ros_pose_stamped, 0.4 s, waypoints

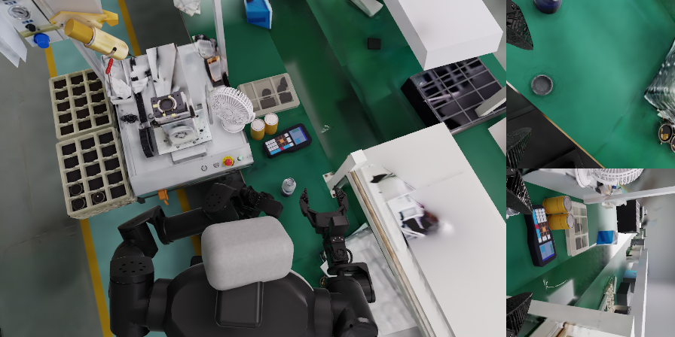R 373 -229 222, 95 13 -28, 14 -99 1, 92. L 274 -65 69, -18 -40 -90, -92 39 1, 92. Camera 51 -18 1293, 33 1 -95, 6 -100 1
right_pose: {position: {x: 0.3734, y: -0.2290, z: 0.2223}, orientation: {x: -0.798, y: -0.058, z: -0.598, w: 0.039}}
right_gripper: {position: 0.0924}
left_pose: {position: {x: 0.2743, y: -0.0649, z: 0.0685}, orientation: {x: 0.539, y: -0.810, z: 0.120, w: 0.194}}
left_gripper: {position: 0.0924}

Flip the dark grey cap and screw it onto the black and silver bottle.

left_pose: {position: {x: 0.2807, y: -0.0598, z: 0.0622}, orientation: {x: 0.528, y: -0.828, z: 0.101, w: 0.162}}
